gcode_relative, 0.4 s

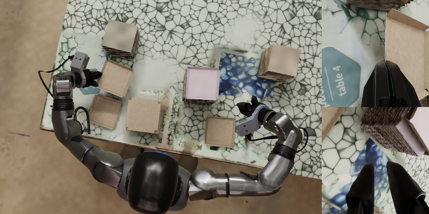R 267 -238 155, 24 53 -81, 61 57 55, 13. L 308 262 83, 42 -52 -74, -16 -85 51, 0. Camera 122 10 1201, 9 1 -100, 17 -99 0

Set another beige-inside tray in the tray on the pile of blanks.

T1 G91 G1 X-73.6 Y-4.5 Z-58.6 A5.9 B13.0 C-11.8 S14.0
T2 G91 G1 X0.5 Y0.1 Z2.3 A-0.3 B0.3 C0.5 S0.0
